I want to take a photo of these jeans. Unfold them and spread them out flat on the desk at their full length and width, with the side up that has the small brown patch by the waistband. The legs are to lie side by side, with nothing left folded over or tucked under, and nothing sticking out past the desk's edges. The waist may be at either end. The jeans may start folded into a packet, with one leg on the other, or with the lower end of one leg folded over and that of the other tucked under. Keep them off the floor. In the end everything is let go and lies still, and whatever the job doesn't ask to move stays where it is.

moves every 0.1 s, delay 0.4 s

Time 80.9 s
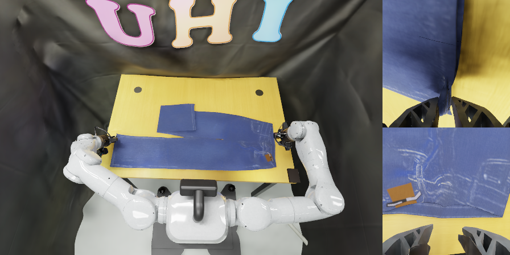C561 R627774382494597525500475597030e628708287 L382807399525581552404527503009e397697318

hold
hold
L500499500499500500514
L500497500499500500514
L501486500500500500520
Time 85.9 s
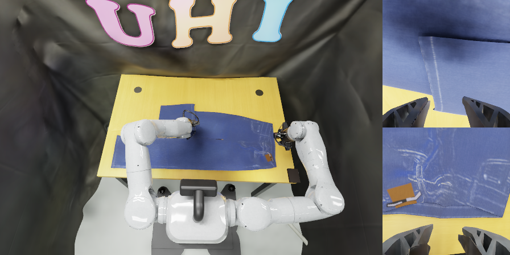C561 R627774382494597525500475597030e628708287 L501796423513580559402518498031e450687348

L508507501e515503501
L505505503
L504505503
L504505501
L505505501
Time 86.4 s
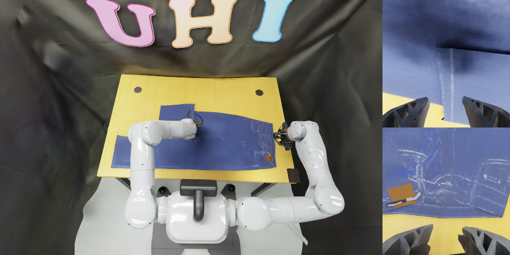C561 R627774382494597525500475597030e628708287 L506801424514580559402519498031e456691349

L504504501
L502503501e509500500
Le507498499
L499499502
L499498501
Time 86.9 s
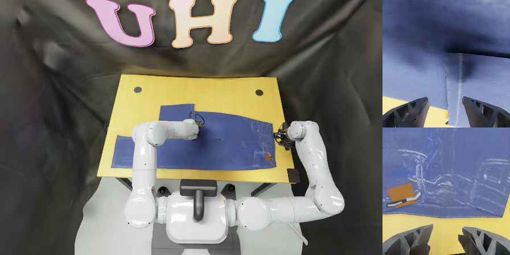C561 R627774382494597525500475597030e628708287 L509803425513580559402518498031e459692350

hold
hold
hold
hold
L499503499
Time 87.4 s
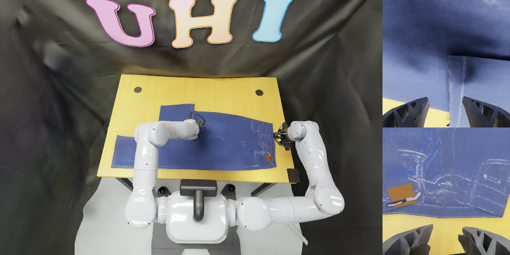C561 R627774382494597525500475597030e628708287 L509803425514580559402518498031e461693350

L499506497
L500506497
L500507496
L501507497e509501500
L501507496e510500499
L499505499
L499506500
L500505500
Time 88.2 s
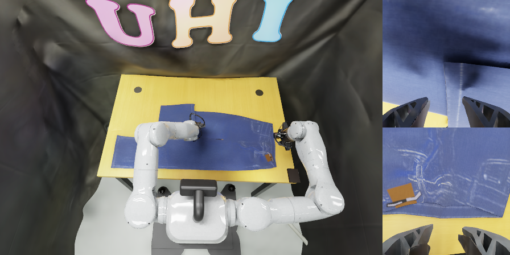C561 R627774382494597525500475597030e628708287 L509806424513580559402519497031e461693350

L501506500
L501507501
L500500500
L500500500
hold
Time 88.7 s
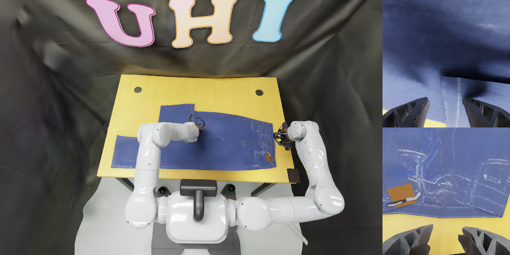C561 R627774382494597525500475597030e628708287 L509808423513580559402518497031e464694350

L500502500
L500502499500500500483
L500503499500500500483
L501503498500500500476
L501503498500500500484
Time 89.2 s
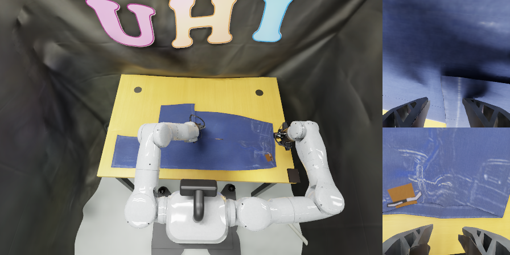C561 R627774382494597525500475597030e628708287 L509808424513579559402518497031e464695350

L501503498499500500492
L501502499499500500492e505499499
L500502499500500500492e505499499
L500502498
hold
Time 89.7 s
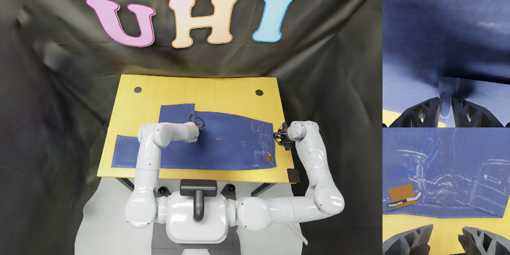C561 R627774382494597525500475597030e628708287 L509809424513579560402519497009e464695350

hold
hold
L495478499499500498492
L490454500498501496492
L487439505499500496492
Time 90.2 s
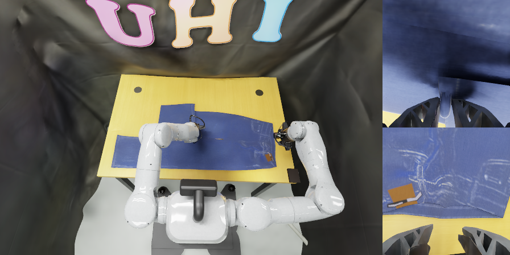C561 R627774382494597525500475597030e628708287 L509809424513579560402519497009e464694350

L486437507500500496492
L481441506500500495492
L477443506500500494492
L471445505500500494492
L467447506500500494492
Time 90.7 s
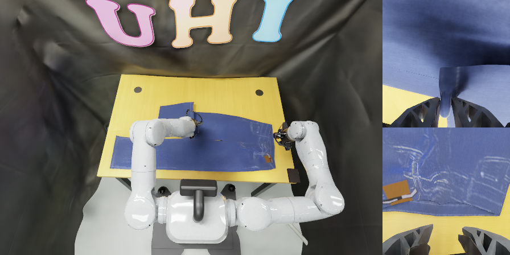C561 R627774382494597525500475597030e628708287 L505793422517581556403522498009e457682346

L463450506500500494492
L461453506500500494492
L456458506501500494492e473486475
L451462507501501495492e475490477
L454470508501500497492
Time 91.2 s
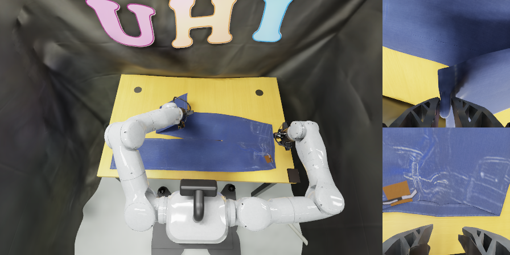C561 R627774382494597525500475597030e628708287 L492768423526581552405532498009e441667335

L461475508502499497492
L465479506502500498492
L476484506
L476487506
L469488505501501500492
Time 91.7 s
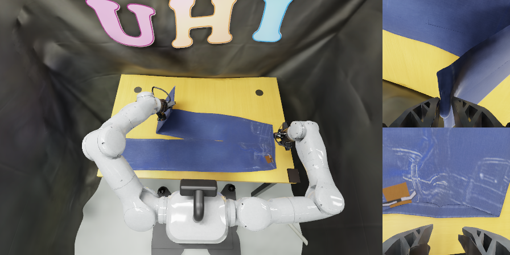C561 R627774382494597525500475597030e628708287 L471752424534580549408539500009e428662325

L461488506
L474491505502500500492
L474493505502500501492
L468493505501501502492
L461493505501501502492
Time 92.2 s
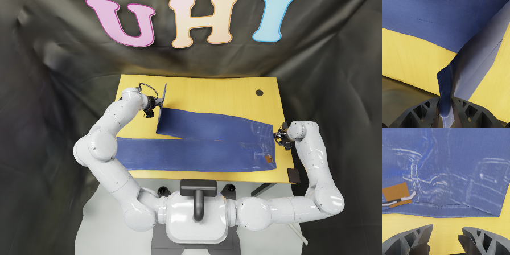C561 R627774382494597525500475597030e628708287 L457747425536580548408540501009e421663322

L475494504
L474499504502500501492
L468502504502501503492
L461504504502500504492e497505503
L475501504e501501503
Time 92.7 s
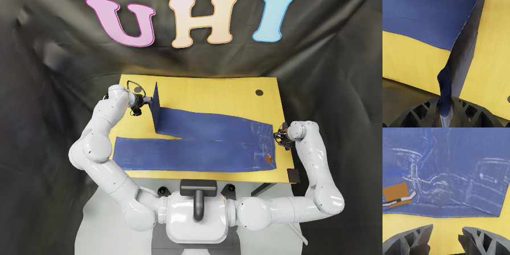C561 R627774382494597525500475597030e628708287 L442746426535581547407537504009e417666321

L474504504501500503492
L469508504502501504492
L463510503502501504492
L476506503
L478509503502500502492
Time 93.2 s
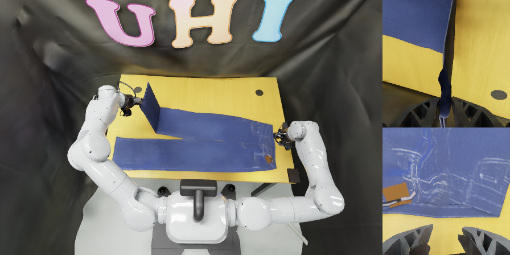C561 R627774382494597525500475597030e628708287 L429748427532582548406533506009e415669321

L473514503503501504492
L467519502502501504492
L479511502
L479513502502500503492
L476518503503501505492
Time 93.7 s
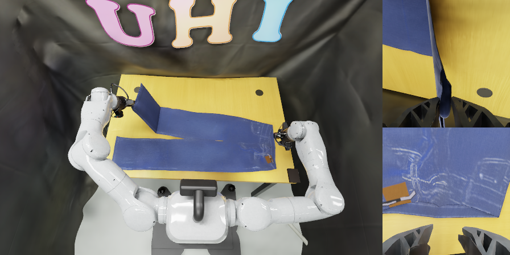C561 R627774382494597525500475597030e628708287 L416754428529583548404527509009e412673323

L471524502502501505492e500515510
L481514502501501503492
L483517501501501504492
L482523502503501506492
L479529501503501506492
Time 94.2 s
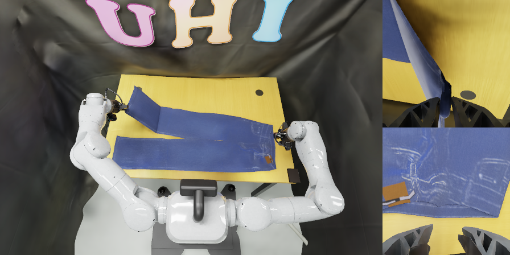C561 R627774382494597525500475597030e628708287 L403764429524583550403521512009e410680326

L487519501501501503492
L488520500501501503492
L486525502503501505492
L484530501502501505492
L488531500502501504492
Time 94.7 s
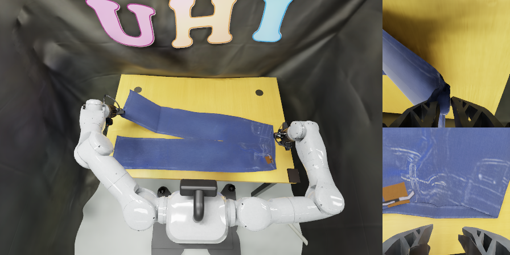C561 R627774382494597525500475597030e628708287 L394776429518583552402513514009e410686329

L490533501502501504492
L495522500
L496520501502501502492
L496520503503501502492
L496522501
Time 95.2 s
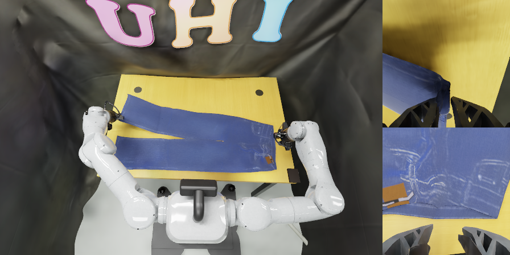C561 R627774382494597525500475597030e628708287 L388790429513583554401505516009e410695332

L498511502
L498508503502501501492
L498508503
L498509502501500502492
L498507503
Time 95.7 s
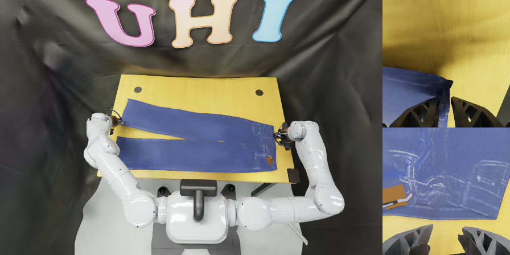C561 R627774382494597525500475597030e628708287 L386802429511582555401503516009e410704335

L498505503
L498504503
L498504503502501501492
L497504503
L497502503
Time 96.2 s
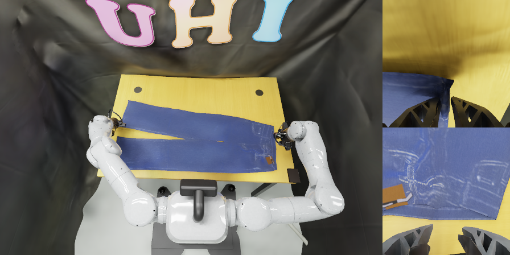C561 R627774382494597525500475597030e628708287 L385807429510582556401501516009e411708335

L498499503
L499497503
L499496503
L499496503
L499496503
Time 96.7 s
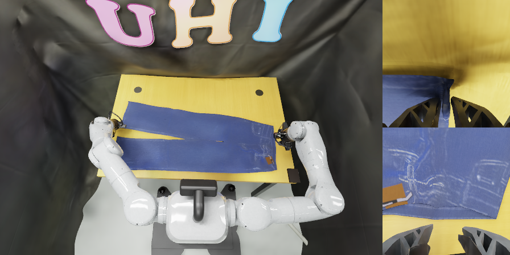C561 R627774382494597525500475597030e628708287 L385810429510582556401501517009e411711336

L499497503
L499498502
L499498501
hold
hold
hold
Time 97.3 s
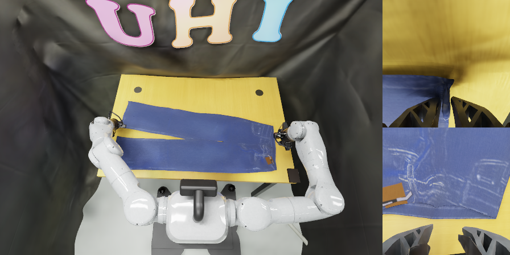C561 R627774382494597525500475597030e628708287 L385810429510581557401500517009e411711336

hold
L500499499500500500514
L500497499500500500514
L500487496500500500520
L499479493500500500511
L497466488501499500505
L497458484
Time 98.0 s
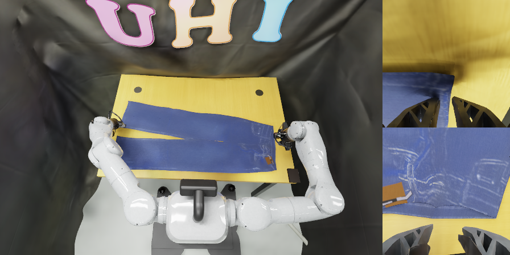C561 R627774382494597525500475597030e628708287 L385809430510581557402500517016e411709335

L496452481
L496450479
L494449478
L494450478e498462471
L497470487e501477484
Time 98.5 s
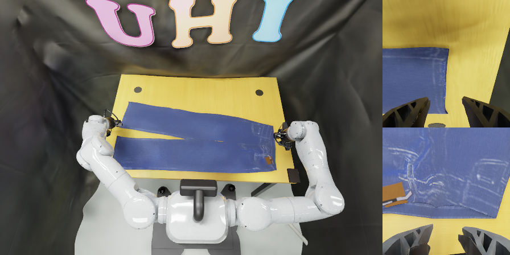C561 R627774382494597525500475597030e628708287 L383794424509581558401499517031e407695329

L499490495
L502500498
hold
hold
hold
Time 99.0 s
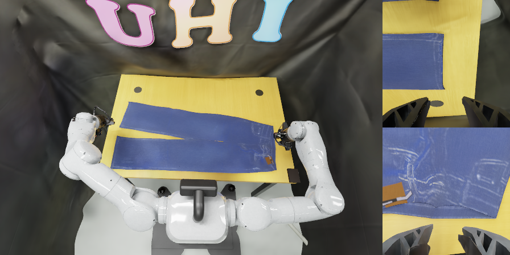C561 R627774382494597525500475597030e628708287 L380774415509581558401499517031e404678317

hold
hold
hold
hold
hold
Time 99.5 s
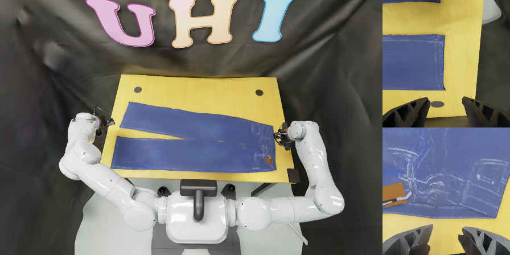C561 R627774382494597525500475597030e628708287 L380774415509581558401499517031e404678317

hold
hold
hold
hold
hold
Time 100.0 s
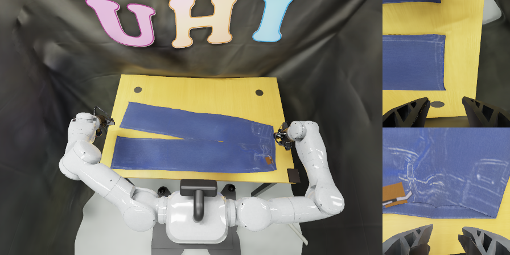C561 R627774382494597525500475597030e628708287 L380774415509581558401499517031e404678317

hold
hold
hold
hold
hold
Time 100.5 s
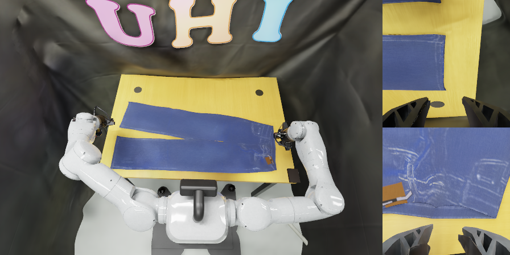C561 R627774382494597525500475597030e628708287 L381774415509581558401499517031e404678317

done
